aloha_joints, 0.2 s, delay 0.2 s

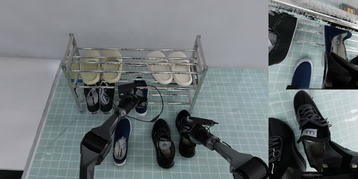R joints 30 93 -55 -24 51 59, 300 -200 84, 28 -21 -94, -25 -96 14, 10. L joints -28 112 -94 15 45 -44, 479 114 140, 54 -6 -84, 12 -98 15, 9. Camera -191 85 1126, 60 3 -80, 4 -100 0
[-0.489, 1.956, -1.648, 0.268, 0.793, -0.761, 0.09, 0.530, 1.618, -0.959, -0.425, 0.890, 1.033, 0.10]

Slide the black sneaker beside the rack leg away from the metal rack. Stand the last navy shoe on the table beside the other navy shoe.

[-0.488, 1.947, -1.636, 0.270, 0.763, -0.760, 0.00, 0.530, 1.618, -0.959, -0.425, 0.887, 1.033, 0.00]
